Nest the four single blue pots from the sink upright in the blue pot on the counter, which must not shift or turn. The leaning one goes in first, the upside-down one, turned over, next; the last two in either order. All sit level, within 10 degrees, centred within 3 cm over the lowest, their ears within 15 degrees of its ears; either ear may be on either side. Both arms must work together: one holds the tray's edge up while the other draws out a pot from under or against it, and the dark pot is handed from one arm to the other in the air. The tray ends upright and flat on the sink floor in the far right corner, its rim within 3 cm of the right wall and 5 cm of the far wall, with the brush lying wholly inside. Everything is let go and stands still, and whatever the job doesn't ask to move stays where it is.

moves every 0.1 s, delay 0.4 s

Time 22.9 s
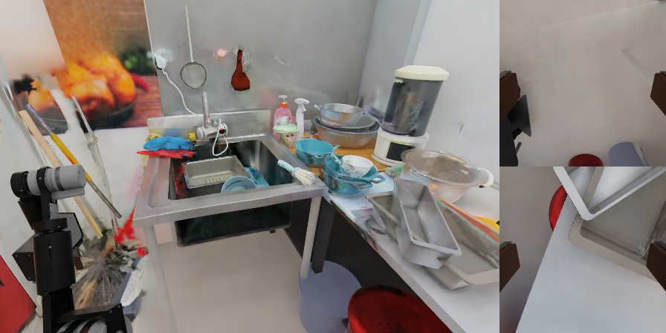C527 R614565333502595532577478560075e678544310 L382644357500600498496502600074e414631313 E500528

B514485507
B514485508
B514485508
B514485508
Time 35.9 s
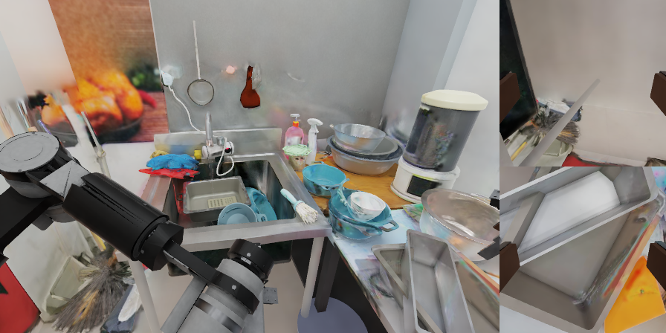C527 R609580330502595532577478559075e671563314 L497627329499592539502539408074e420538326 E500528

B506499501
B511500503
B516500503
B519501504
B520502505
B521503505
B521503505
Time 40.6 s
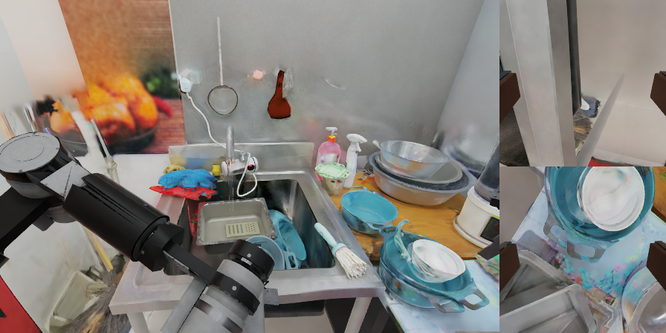C527 R615585331502595532578478559075e676567314 L502631330499592539501539408074e426543327 E500528

B521502505
B521502505
B521502505
B521503505
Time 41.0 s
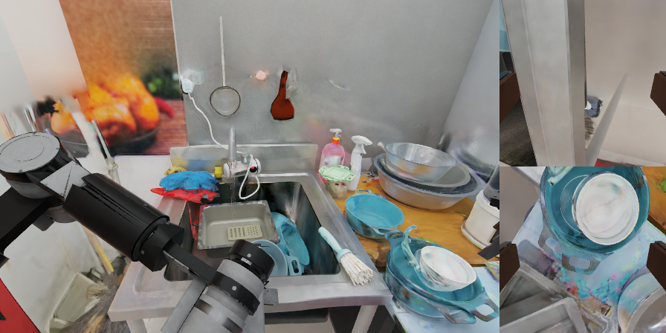C528 R615583330503595532579478558075e676565312 L502629331500592539500539408074e425541330 E500528

B521503505
B520503505
B520503506
B520503506
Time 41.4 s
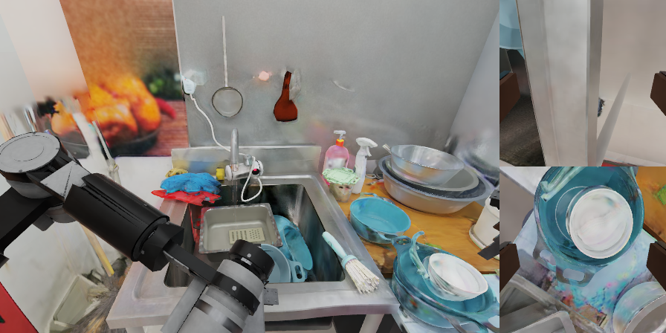C530 R615583331502595532578478559075e676566314 L502630330499592539501539408074e426542327 E500528

B521503505
B521503505
B521503505
B521503505
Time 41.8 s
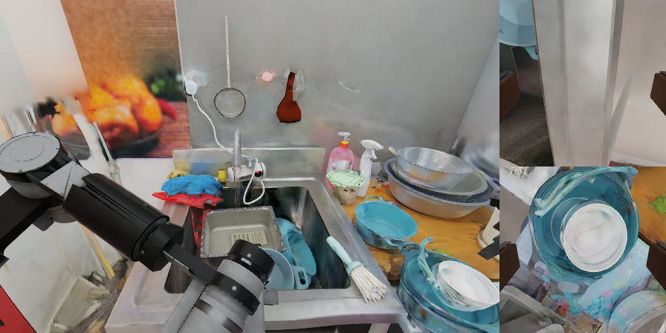C528 R612581332502595532577478559075e674563315 L499627330499592539501539408074e423539328 E500528

B521503505
B521503505
B521503505
B521503505
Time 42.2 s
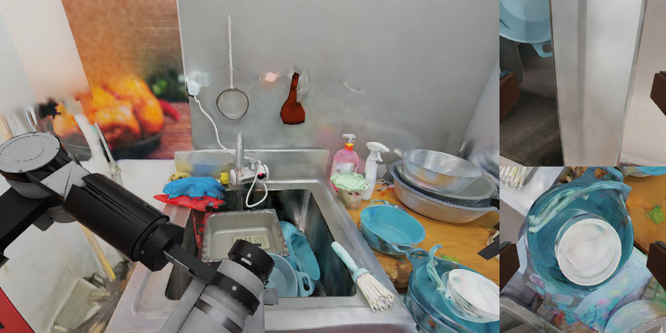C528 R613583331502595532577478559075e675565314 L500629329499592539501539408074e424541327 E500528

B521503505
B521503505
B520503505
B520502506
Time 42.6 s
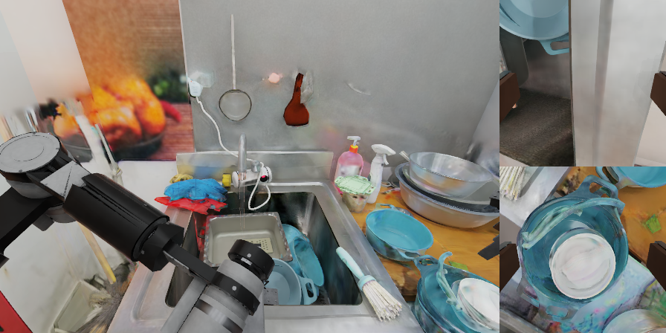C527 R611581332502595532578478559075e673563315 L499627331500592539501539408074e422539329 E500528

B520502505
B521502505
B521503505
B521503505
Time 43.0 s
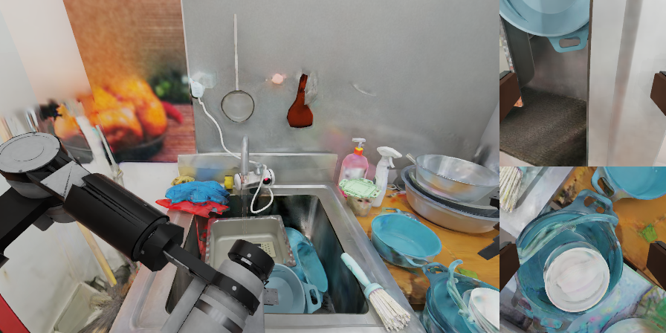C528 R616584331502595532577478560075e678566314 L504630328499592539502539408074e427542325 E500528

B521503505
B521503505
B521503506
B521503506
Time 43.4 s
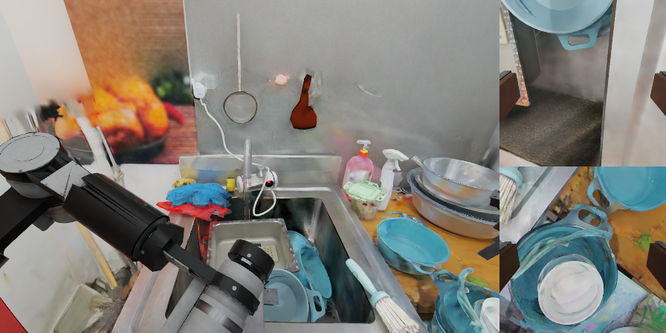C527 R614582335502595532577478560075e676565319 L502628333499592539502539408074e425540330 E500528

B521503505
B521503505
B521503505
B521502505
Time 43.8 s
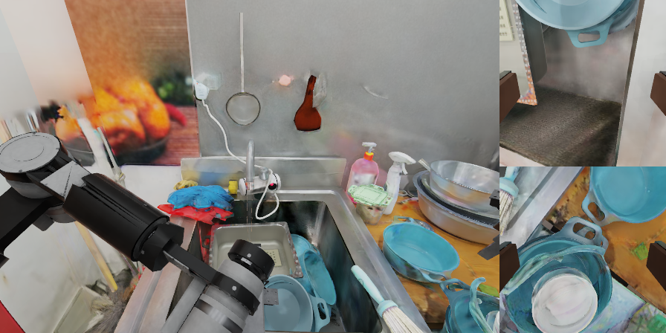C528 R613580332502595532577478560075e675562316 L500626330499592539502539408074e424538327 E500528

B521502505
B521502505
B521503505
B521503505
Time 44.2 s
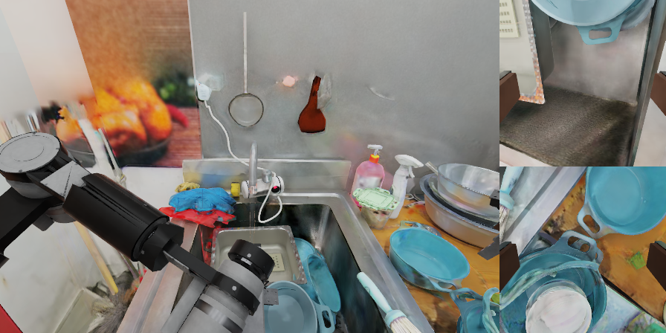C528 R611578333502595532578478559075e672560316 L498624332499592539501539408074e421536329 E500528

B521503505
B521503505
B521503506
B520503506
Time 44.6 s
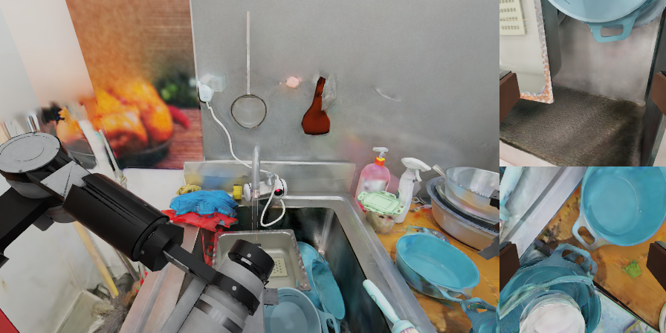C528 R612583334501595532576478561075e674565318 L500629329498592539503539408074e423541325 E500528

B520503505
B521502505
B521502505
B521502505
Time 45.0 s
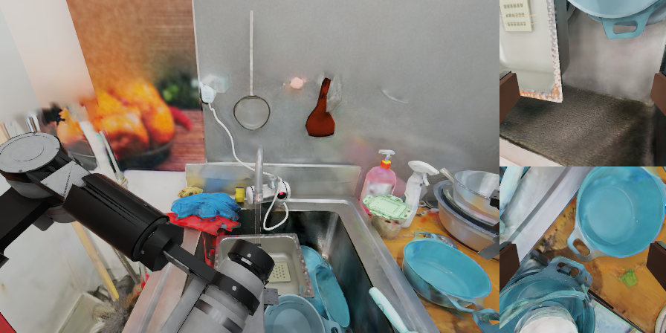C528 R611585333501595532576478562075e673567318 L498631329498592539504539408074e422543324 E500528

B516502504
B511502502
B506502501
hold
